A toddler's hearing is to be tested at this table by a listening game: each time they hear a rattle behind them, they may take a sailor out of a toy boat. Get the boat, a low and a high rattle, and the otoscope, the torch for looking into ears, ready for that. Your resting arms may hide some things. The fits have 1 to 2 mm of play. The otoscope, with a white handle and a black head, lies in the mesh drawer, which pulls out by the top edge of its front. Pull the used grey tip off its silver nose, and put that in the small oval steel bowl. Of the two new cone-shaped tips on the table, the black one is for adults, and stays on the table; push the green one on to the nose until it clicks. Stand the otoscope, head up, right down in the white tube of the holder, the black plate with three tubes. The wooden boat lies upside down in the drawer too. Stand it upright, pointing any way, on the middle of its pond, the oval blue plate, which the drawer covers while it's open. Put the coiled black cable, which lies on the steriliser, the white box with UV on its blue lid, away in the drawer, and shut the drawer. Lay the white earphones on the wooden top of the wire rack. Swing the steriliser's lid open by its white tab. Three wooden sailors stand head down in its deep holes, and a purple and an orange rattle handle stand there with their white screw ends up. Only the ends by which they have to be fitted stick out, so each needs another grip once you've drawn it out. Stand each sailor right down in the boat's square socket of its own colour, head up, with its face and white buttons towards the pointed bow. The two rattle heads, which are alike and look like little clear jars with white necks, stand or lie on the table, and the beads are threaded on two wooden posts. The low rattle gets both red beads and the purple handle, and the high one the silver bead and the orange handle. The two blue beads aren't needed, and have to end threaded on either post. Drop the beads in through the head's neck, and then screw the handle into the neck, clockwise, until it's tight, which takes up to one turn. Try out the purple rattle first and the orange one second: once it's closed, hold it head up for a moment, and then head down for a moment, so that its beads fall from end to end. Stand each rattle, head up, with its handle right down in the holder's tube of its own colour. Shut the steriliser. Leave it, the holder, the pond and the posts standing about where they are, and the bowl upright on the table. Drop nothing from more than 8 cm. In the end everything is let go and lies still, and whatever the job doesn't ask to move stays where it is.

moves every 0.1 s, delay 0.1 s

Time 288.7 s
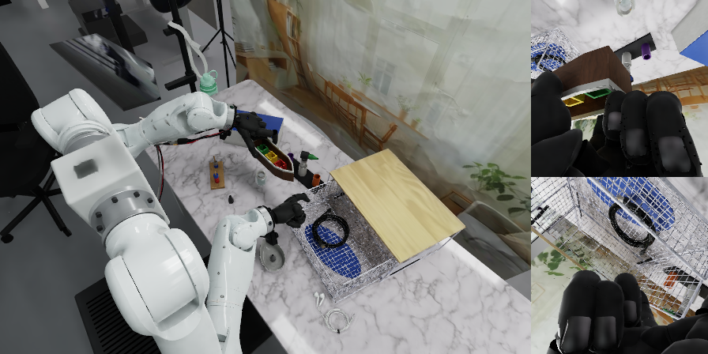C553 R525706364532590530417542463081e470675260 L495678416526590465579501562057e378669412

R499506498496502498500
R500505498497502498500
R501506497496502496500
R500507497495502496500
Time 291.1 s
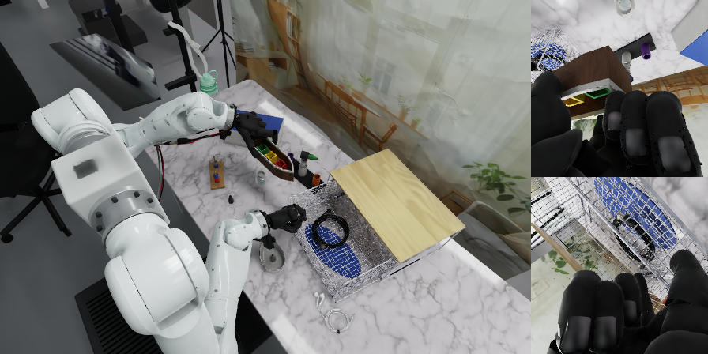C553 R525715362541589519420546462042e468677264 L495678416526590465579501562057e378669412

R500508500
R499508500
R499505500
hold
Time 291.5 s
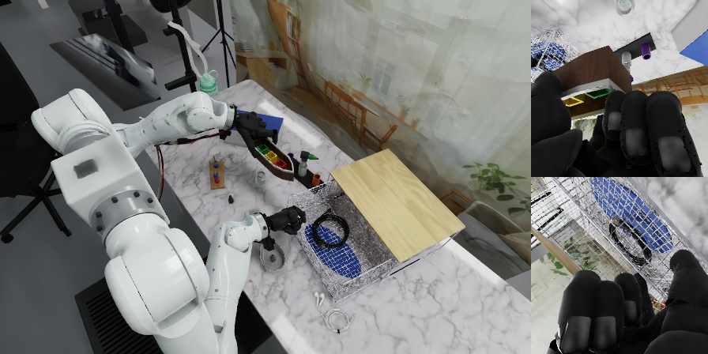C553 R525718362541589519420546462042e467677264 L495678416526590465579501562057e378669412

hold
hold
R500500500500500500461
R500500500500500500461
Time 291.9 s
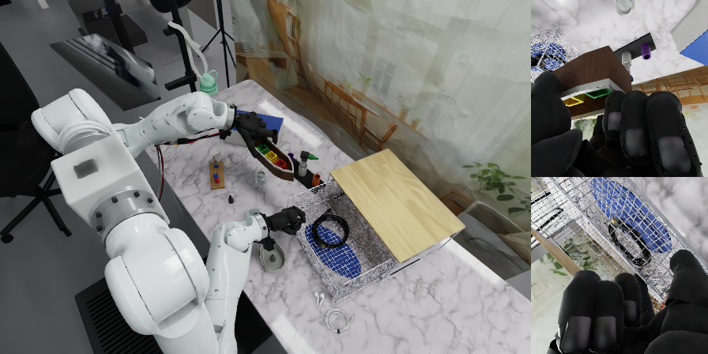C553 R525718362541589519420546462007e467677264 L495678416526590465579501562057e378669412

R500500500500500500495
hold
hold
hold
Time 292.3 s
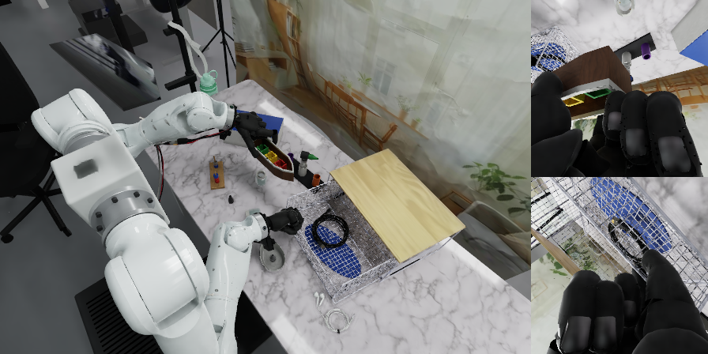C553 R524718362541589519420546462003e468677265 L495678416526590465579501562057e378669412

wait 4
R512500505
R524500510
R532499514
R534499514
R525500510
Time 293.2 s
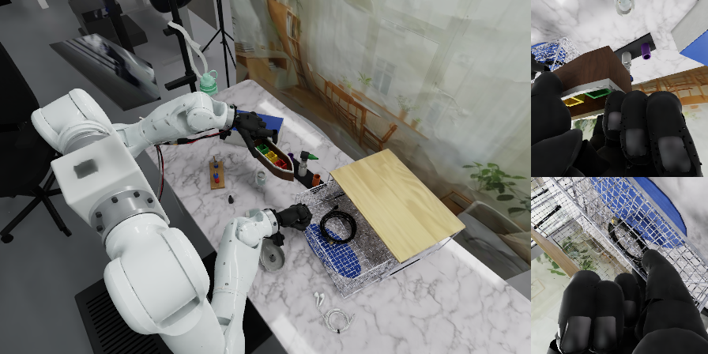C553 R535718368541589520420545462003e472678270 L495678416526590465579501562057e378669412

R525500510
R531500513
R526500510
R524500510
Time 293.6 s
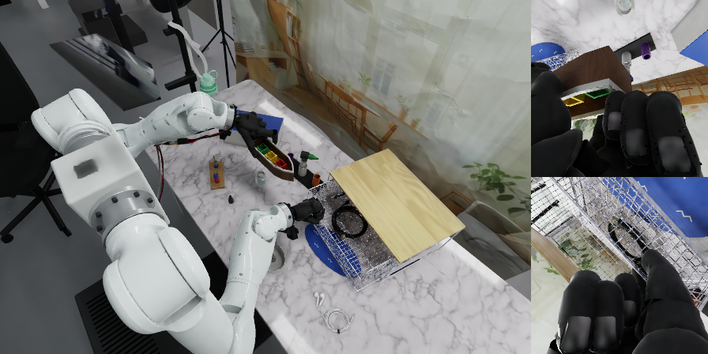C553 R545718372541589520420546462003e477678276 L495678416526590465579501562057e378669412

R526500510
R525500510
R514500505
R512500504
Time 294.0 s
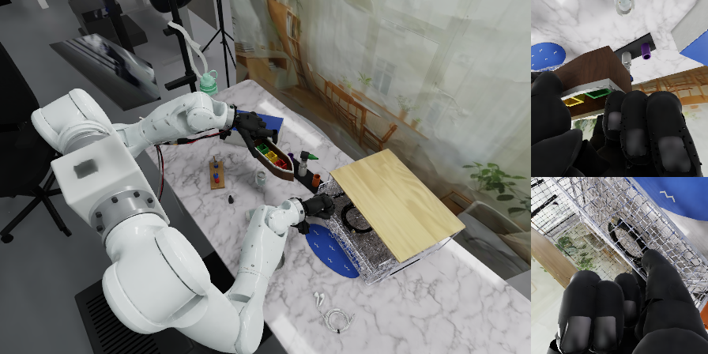C553 R553718376541589520420546462003e481677281 L495678416526590465579501562057e378669412

R513500505
R513500504
R511500503
R507500502
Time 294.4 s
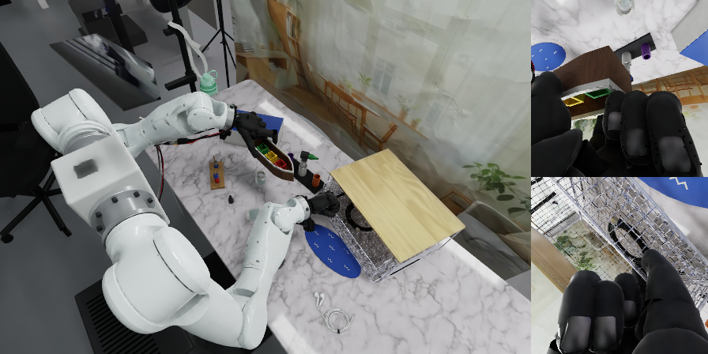C553 R557717378541589520420546462003e482677284 L495677416526590465579501562057e378669412

R506500501
R507500502
R508500502
R508500502
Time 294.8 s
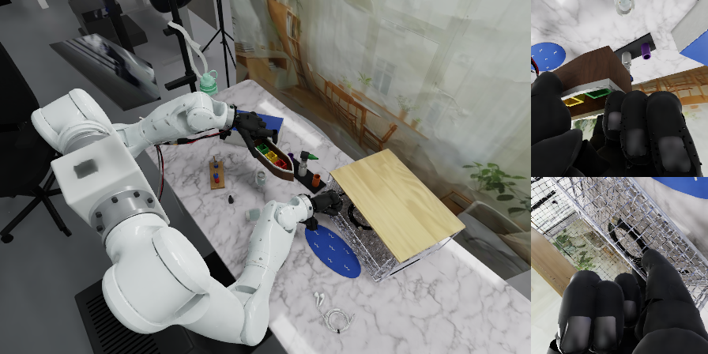C553 R559717379541589520420546462003e484676285 L495677416526590465579501562057e378669412

R507500502
R505500501
R502500499
hold
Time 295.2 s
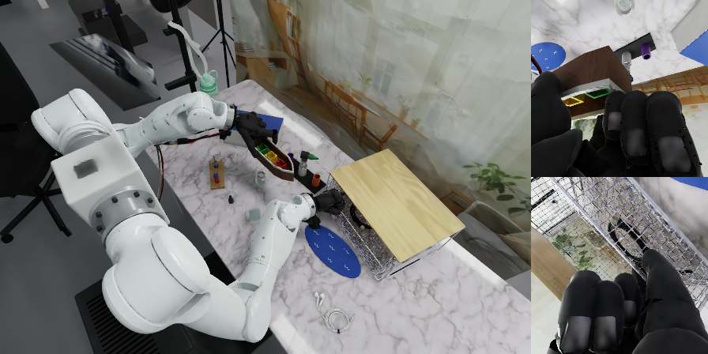C553 R561717380541589520420546462003e484676287 L495677416526590465579501562057e378669412

hold
R503500500
R504500500
R505501500
R505501500
R503501500
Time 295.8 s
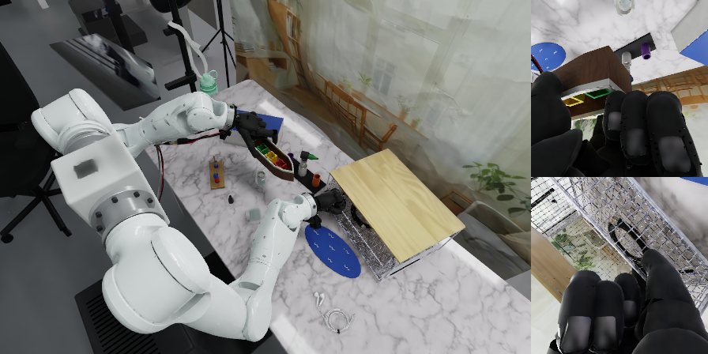C553 R563717381541589520420546461003e485676287 L495677416527590465579501562057e378669412

R502501499
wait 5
R500500500
hold
hold
hold
R500500500500500500540
R500500500500500500540
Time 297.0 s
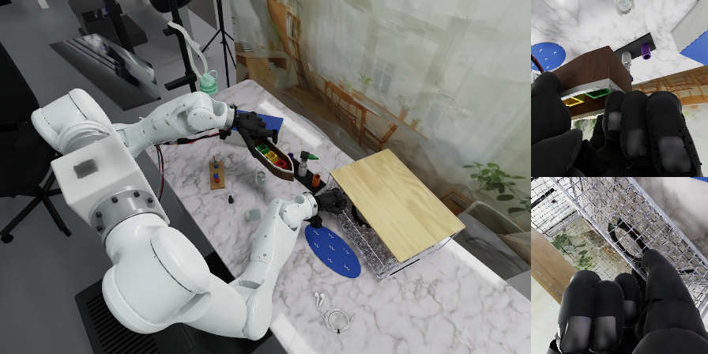C553 R563718381541589519420545462016e485675288 L495677416527590465579501562057e378669412

R500500500500500500520
hold
hold
hold
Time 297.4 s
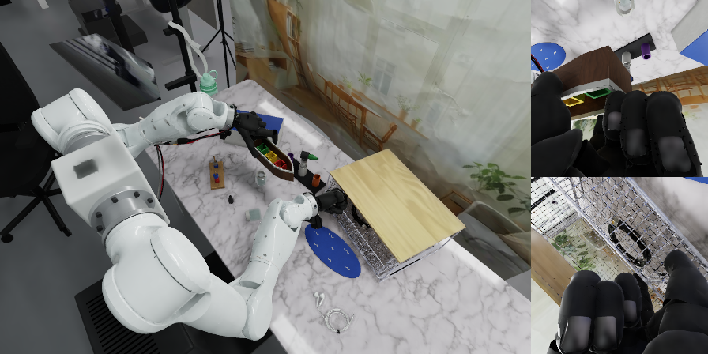C553 R563718380541589519419545462036e485676287 L495677416527590465579501562057e378669412

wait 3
R491491497
R482483493
R476479491
R475479490500498501500
R470475488501493505500
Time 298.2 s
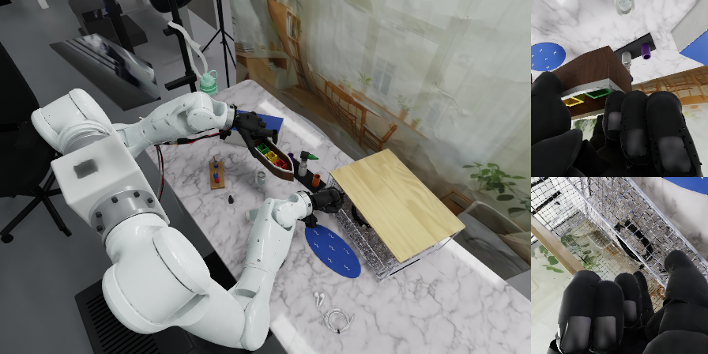C553 R555709377541589519419545461036e484675279 L495677416527590465579501562057e378669412

R466471486501489508500
R464466483501487510500
R463465482501486511500
R463463481501486510500
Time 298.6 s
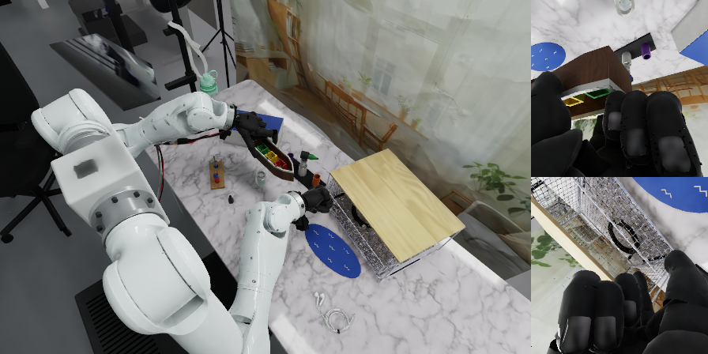C553 R541697370522594525422533447036e484672265 L495677416527590465579501562057e378669412

R463463482501485510500
R464461486500486511500
R467459489499487511500
R476455506497490512500
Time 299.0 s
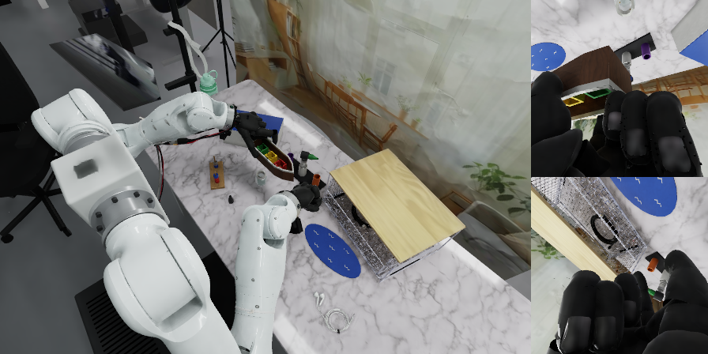C553 R525683364499596526430518431036e489668259 L495677416527590465579501562057e378669412

R486452520494494512500
R493452538497498510500
R495459547498502509500
R491475545500504507500
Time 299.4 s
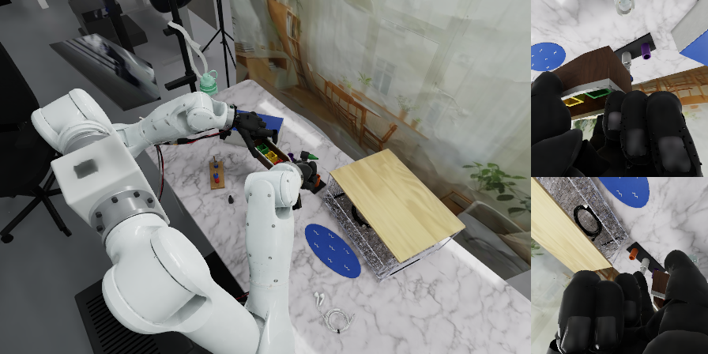C553 R519667375481597518431499428036e497668277 L495677416527590465579501562057e378669412

R489486537503505504500e512492538
R489496527503504504500e508493522
R493497521502503502500
R496498513
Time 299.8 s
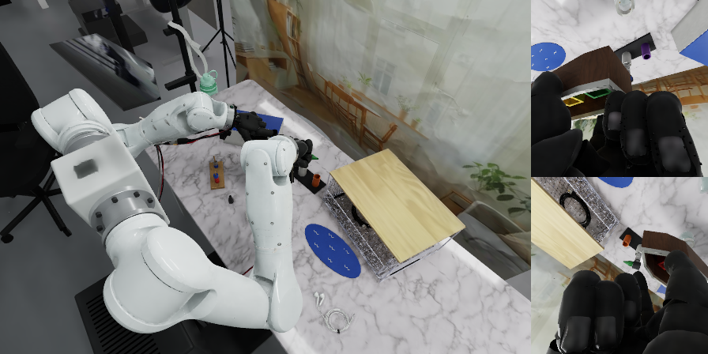C553 R516663387477595523426499433036e501666292 L495677416527590465579501562057e378669412

R495500510501502501500
R496501510502504501500e505496505
R494501511502503501500e506495504
R497501508
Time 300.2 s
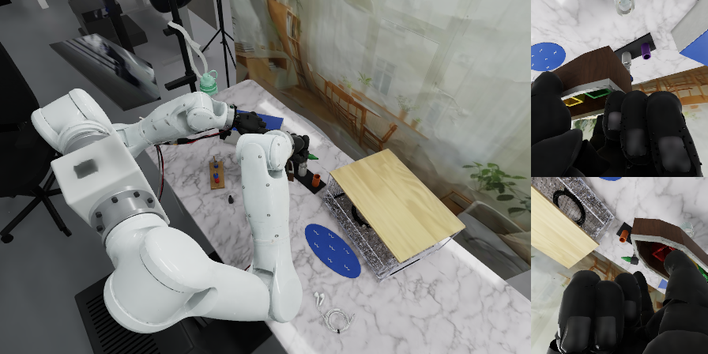C553 R514663391477594526423499436036e501665295 L495677416527590465579501562057e378669412

R497501507501501500500
R497500507501502501500
R496500508501502501500
R497501508e505495503
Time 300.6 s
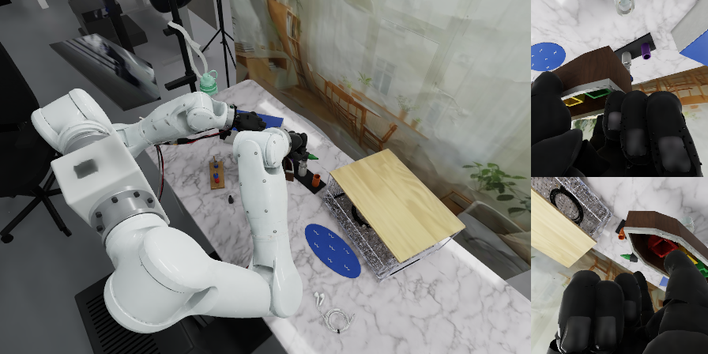C553 R513663394477593528422500438036e502665297 L495677416527590465579501562057e378669412

R498501504e506495500
hold
hold
hold
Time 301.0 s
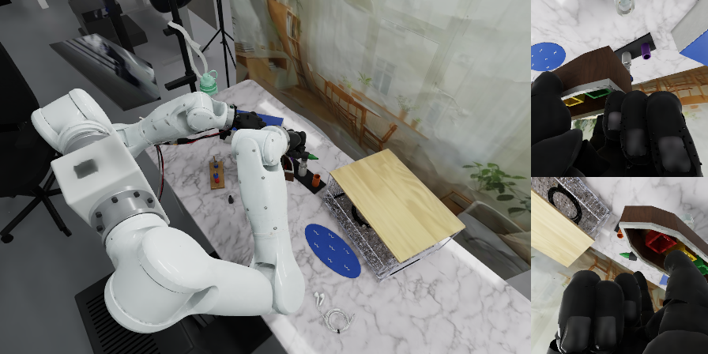C553 R512663395477593529422500438036e503664298 L495677416527590465579501562057e378669412

R499501500500501500540
R499501500500501500540
R500500500500500500522
R500500500500500500508
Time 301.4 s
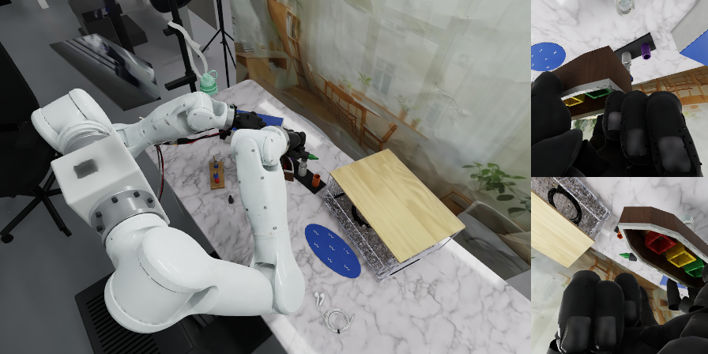C553 R512664395477593529421500438078e503664298 L495677416527590465579501562057e378669412

hold
hold
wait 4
R499510500500500499500
R498518500500500497500
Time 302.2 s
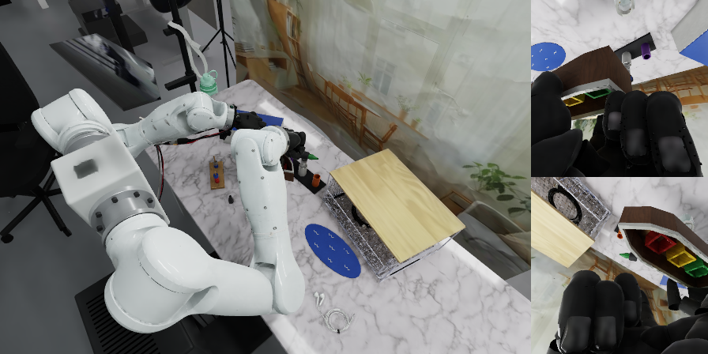C553 R512664395479593530421501439081e502664297 L495677416527590465579501562057e378669412

R497517498
R498515498
R500513499
R499515498
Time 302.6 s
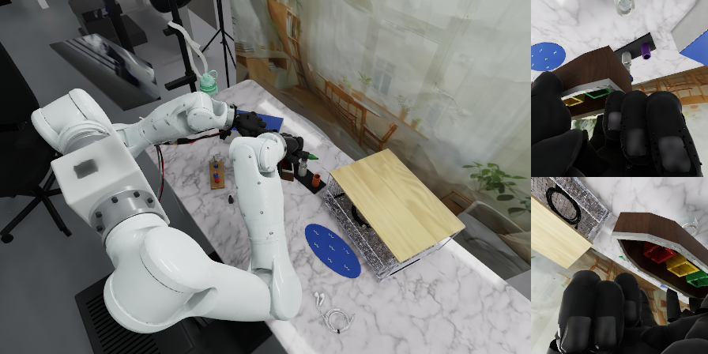C553 R512670395480594529421503438081e501666294 L495677416527590465579501562057e378669412

R500509499e503498494
R500508499e504497495
R501507500
R500508499
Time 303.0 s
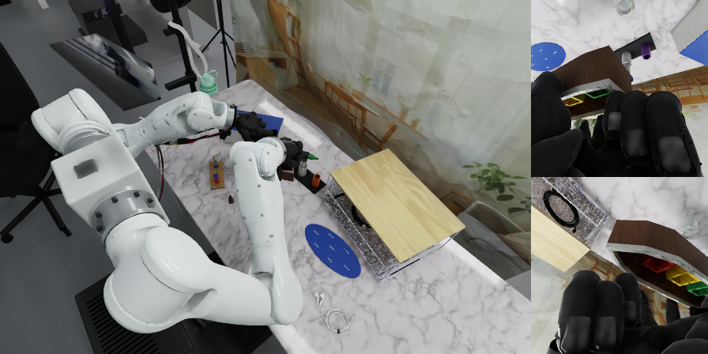C553 R512673395480594529421502439081e501666292 L495677416527590465579501562057e378669412

R500510499
R500510499
R500507499
R500504499
